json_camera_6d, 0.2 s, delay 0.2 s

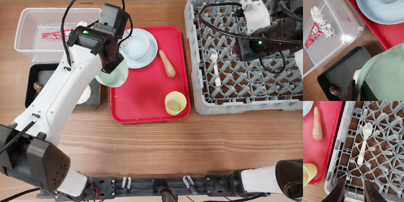R 238 -142 568, -12 -10 99, 95 -28 9, 20. L -156 -144 664, -28 -15 95, 69 66 31, 6. Camera 783, 0 -30 -95
{"right": {"position": [0.238, -0.142, 0.568], "rotation": [-0.272, -0.954, -0.129, 0.954, -0.285, 0.090], "gripper": 0.020}, "left": {"position": [-0.156, -0.144, 0.664], "rotation": [0.672, -0.736, 0.081, 0.687, 0.660, 0.306], "gripper": 0.006}}

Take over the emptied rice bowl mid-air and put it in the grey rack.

{"right": {"position": [0.199, -0.127, 0.576], "rotation": [-0.091, -0.994, -0.056, 0.987, -0.097, 0.127], "gripper": 0.030}, "left": {"position": [-0.080, -0.141, 0.652], "rotation": [0.502, -0.862, -0.069, 0.864, 0.503, 0.014], "gripper": 0.000}}
